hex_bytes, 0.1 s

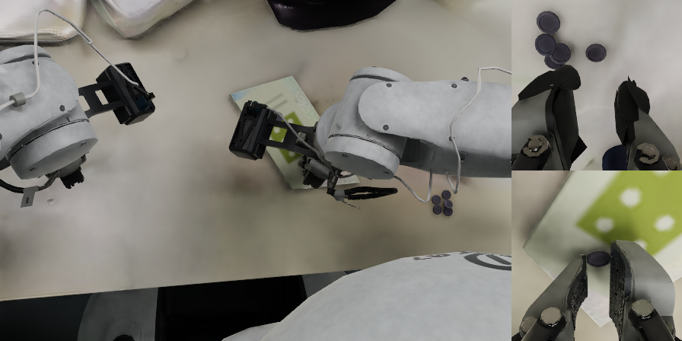R 245 819 138, 0 100 0, 32 0 95, 13. L -89 794 126, 0 100 0, 52 0 -86, 20. Camera 842, 20 97 14, 98 -20 0

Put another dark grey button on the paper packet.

802803805800800800EE1800800800800800800D6D
